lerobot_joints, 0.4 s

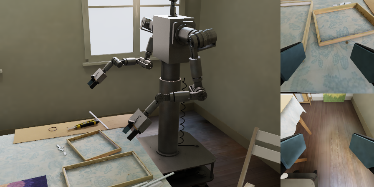R joints 110 -89 71 78 -9 -52 -157, 532 -396 135, 73 1 -68, 1 -100 0, 82. L joints -78 -89 107 -99 22 44 -24, 469 407 82, 73 2 -69, 0 -100 -3, 82. Torso joints 119. Base. Camera 893 1805 864, -32 -88 -34, -94 34 0
{"right_j1.pos": 109.6, "right_j2.pos": -88.9, "right_j3.pos": 71.2, "right_j4.pos": 77.9, "right_j5.pos": -9.2, "right_j6.pos": -51.7, "right_j7.pos": -157.1, "right_grip.pos": 100, "left_j1.pos": -78.0, "left_j2.pos": -89.3, "left_j3.pos": 106.9, "left_j4.pos": -99.0, "left_j5.pos": 22.0, "left_j6.pos": 43.9, "left_j7.pos": -24.2, "left_grip.pos": 100, "t1.pos": 119.0, "forward.pos": 0.0, "left.pos": 0.0, "turn_left.pos": 0.0}

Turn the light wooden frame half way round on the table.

{"right_j1.pos": 109.6, "right_j2.pos": -88.9, "right_j3.pos": 71.2, "right_j4.pos": 77.9, "right_j5.pos": -9.2, "right_j6.pos": -51.7, "right_j7.pos": -157.1, "right_grip.pos": 100, "left_j1.pos": -77.9, "left_j2.pos": -89.3, "left_j3.pos": 106.9, "left_j4.pos": -99.0, "left_j5.pos": 22.0, "left_j6.pos": 43.9, "left_j7.pos": -24.2, "left_grip.pos": 100, "t1.pos": 119.0, "forward.pos": 19.7, "left.pos": -5.5, "turn_left.pos": 0.0}
